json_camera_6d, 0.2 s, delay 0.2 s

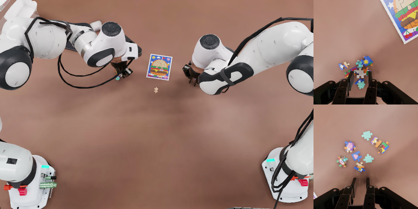R 170 -103 1408, -4 32 95, 82 56 -16, 24. L -164 -146 1417, 0 35 94, 74 63 -23, 30. Camera 1302, 0 -34 -94
{"right": {"position": [0.170, -0.103, 1.408], "rotation": [0.578, -0.766, 0.283, 0.816, 0.556, -0.160], "gripper": 0.024}, "left": {"position": [-0.164, -0.146, 1.417], "rotation": [0.667, -0.698, 0.260, 0.745, 0.626, -0.232], "gripper": 0.030}}

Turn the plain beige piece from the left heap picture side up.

{"right": {"position": [0.174, -0.099, 1.406], "rotation": [0.579, -0.766, 0.280, 0.815, 0.558, -0.157], "gripper": 0.024}, "left": {"position": [-0.165, -0.144, 1.422], "rotation": [0.667, -0.698, 0.261, 0.745, 0.625, -0.232], "gripper": 0.030}}
